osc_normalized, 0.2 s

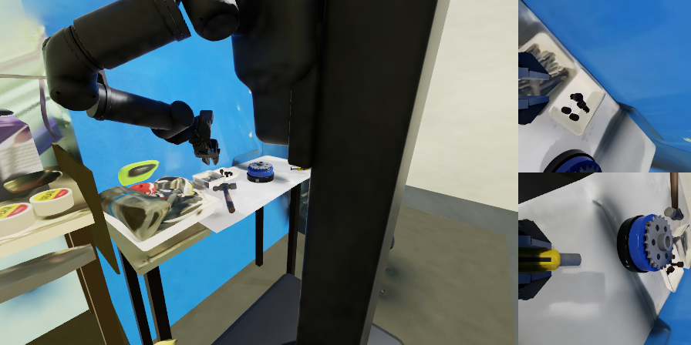R 145 -407 32, 42 57 -70, 81 -58 1, 26. L 332 -10 111, 46 -54 -71, -76 -66 0, 19. Camera -402 537 393, 62 -70 -35, -75 -66 0

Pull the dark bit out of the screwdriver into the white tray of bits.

[0.003, -0.003, -0.028, 0.000, 0.000, 0.000, 1.00, 0.000, 0.000, 0.000, 0.000, 0.000, 0.000, 0.62]
